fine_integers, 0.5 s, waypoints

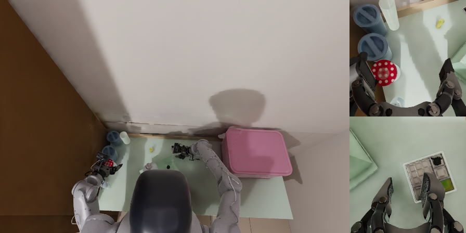R 486 -63 22, 3 70 -71, 99 -11 -6, 48. L 356 336 224, 78 -24 -58, -30 -96 -1, 109. Camera 79 -36 1306, 49 0 -87, 3 -100 2
48559,-6276,2236,-18721,-16364,-7111,4794,35601,33650,22377,26559,-4078,13618,10892

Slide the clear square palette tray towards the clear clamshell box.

47591,-6717,1817,-19321,-15860,-7151,4777,38694,29267,18776,26772,-5825,12066,4773
